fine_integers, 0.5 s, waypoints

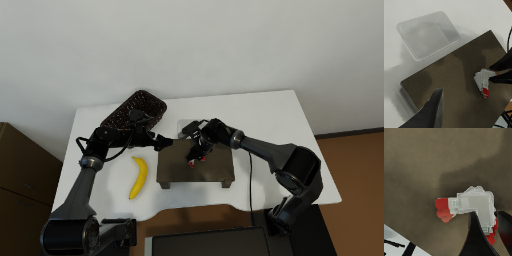R 244 -13 144, 11 16 -98, 59 -81 -7, 24. L 274 124 247, 28 -71 -65, -58 -67 47, 100. Camera -108 25 924, 52 -2 -85, -7 -100 -2
24421,-1310,14374,-28641,-9251,-2292,2395,27382,12351,24662,22894,-6071,6528,9980

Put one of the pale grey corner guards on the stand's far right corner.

24429,-1385,14325,-28645,-9245,-2264,628,27383,12349,24665,22893,-6071,6529,9980
